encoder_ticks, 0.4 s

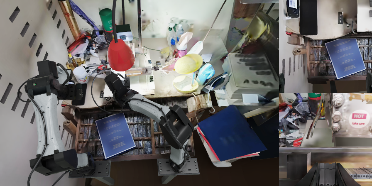R joints 46 101 77 -1 39 17, 426 61 146, 95 7 -32, 7 -100 -2, 21. L joints 13 78 98 -84 5 12, 278 277 198, 46 2 -89, 0 -100 -2, 98. Camera -152 -46 850, 54 1 -84, -2 -100 -2
2573,3195,2927,2041,2494,2246,21,2195,2933,3165,1097,2103,2180,98

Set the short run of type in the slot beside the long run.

2571,3201,2937,2030,2481,2246,17,2195,2933,3165,1097,2103,2180,98
